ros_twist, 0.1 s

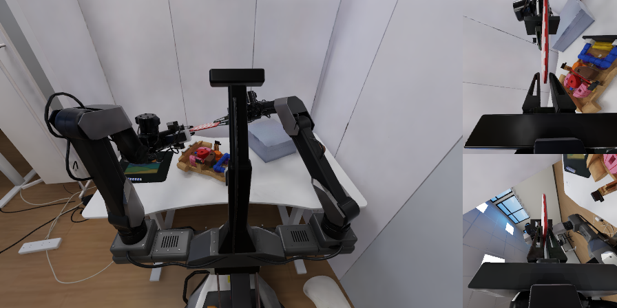R 392 67 266, -25 96 -12, -36 -21 -91, 5. L 311 166 276, 73 -67 -14, -36 -20 -91, 17. Camera -367 25 673, 79 -2 -61, -3 -100 0

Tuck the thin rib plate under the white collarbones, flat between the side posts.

right_twist: {linear: {x: 0.000, y: 0.000, z: 0.000}, angular: {x: 0.00, y: 0.00, z: 0.00}}
right_gripper: {position: 0.000}
left_twist: {linear: {x: -0.082, y: 0.073, z: 0.020}, angular: {x: 0.00, y: 0.00, z: 0.00}}
left_gripper: {position: 0.018}
